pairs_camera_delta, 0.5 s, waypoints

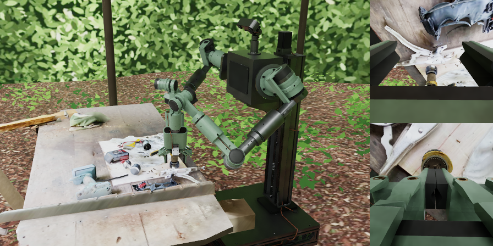R -49 130 1921, 1 94 35, -87 -17 47, 0. L -43 170 1682, -2 73 68, -100 1 -3, 70. Camera 888, 0 -94 -34

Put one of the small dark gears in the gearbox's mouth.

R: position x=-1 y=+2 z=+0 rotation rx=-0.1 ry=-0.3 rz=+0.1 grip=-1 | L: rotation rx=+0.0 ry=+0.1 rz=+0.1 grip=+1
